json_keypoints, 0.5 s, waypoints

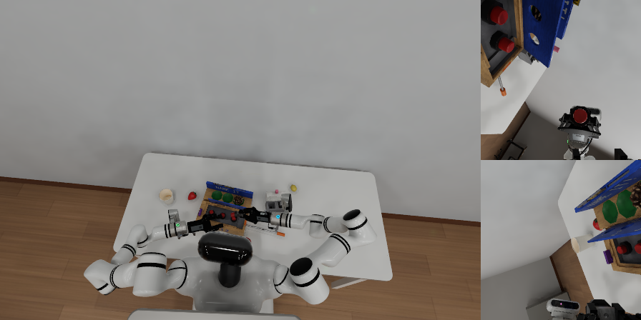R 293 -34 247, 21 93 -30, -36 -21 -91, 22. L 246 64 274, 26 -96 -5, 49 9 87, 44. Camera -112 -28 1396, 51 1 -86, 4 -100 1
{"right": {"points": [268.1, -145.7, 283.0, 300.6, -29.6, 266.2, 285.4, -38.3, 228.2]}, "left": {"points": [214.6, 179.1, 279.6, 262.2, 66.4, 301.4, 230.5, 60.7, 245.6]}}

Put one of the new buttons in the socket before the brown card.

{"right": {"points": [266.8, -134.2, 282.6, 291.4, -16.3, 271.0, 277.4, -20.2, 243.5]}, "left": {"points": [214.9, 179.4, 278.6, 262.9, 66.9, 301.1, 230.6, 60.9, 244.2]}}
